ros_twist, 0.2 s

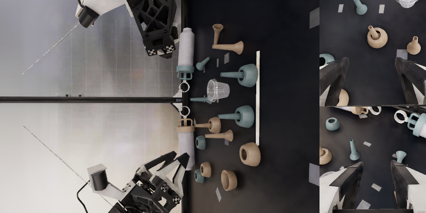R 130 -107 124, 79 50 -36, 53 -85 -1, 32. L 140 121 99, 27 -67 -69, -96 -14 -24, 54. Camera -311 7 198, 99 2 -14, -14 0 -99

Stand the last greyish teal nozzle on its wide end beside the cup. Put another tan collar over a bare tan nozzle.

right_twist: {linear: {x: 0.137, y: -0.002, z: -0.048}, angular: {x: -0.26, y: 0.40, z: -0.38}}
right_gripper: {position: 0.032}
left_twist: {linear: {x: 0.060, y: 0.051, z: -0.008}, angular: {x: 0.62, y: -0.06, z: -0.15}}
left_gripper: {position: 0.054}
